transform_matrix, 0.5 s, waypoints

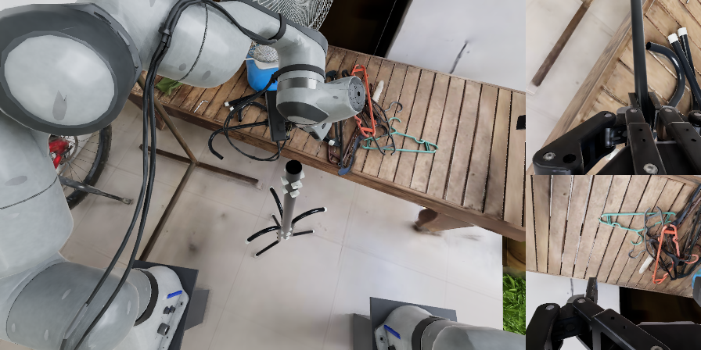R 350 -381 728, 47 -1 -88, 0 100 -1, 87. L 538 91 415, 30 59 -75, 84 22 50, 12. Camera 69 1 1067, 40 12 -91, 15 -99 -6
right matrix: -0.882 0.004 0.472 0.350 0.001 1.000 -0.007 -0.381 -0.472 -0.005 -0.882 0.728; gripper: 0.087
left matrix: -0.462 0.836 0.295 0.538 0.774 0.218 0.594 0.091 0.432 0.503 -0.748 0.415; gripper: 0.012

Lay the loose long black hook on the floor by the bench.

right matrix: -0.882 0.004 0.472 0.362 0.001 1.000 -0.007 -0.362 -0.472 -0.005 -0.882 0.710
left matrix: -0.508 0.838 0.200 0.488 0.776 0.344 0.529 0.140 0.374 0.424 -0.824 0.382; gripper: 0.000
